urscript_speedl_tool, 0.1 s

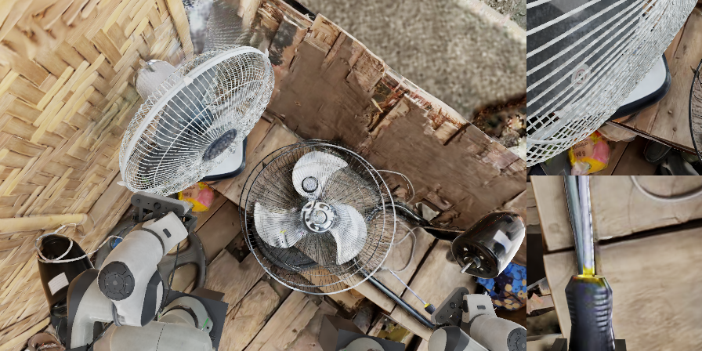R 535 1273 -248, -6 100 -2, 72 6 69, 31. L -228 1076 67, 11 89 44, 97 0 -24, 88. Camera 1469, 0 99 14, 100 0 0

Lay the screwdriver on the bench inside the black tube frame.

speedl(in_tool([-0.031, 0.020, 0.068, -0.01, 0.01, -0.05]), a=5) # right
rq_move(254) # right
speedl(in_tool([0.000, 0.000, 0.000, 0.00, 0.00, 0.00]), a=5) # left
rq_move(0) # left
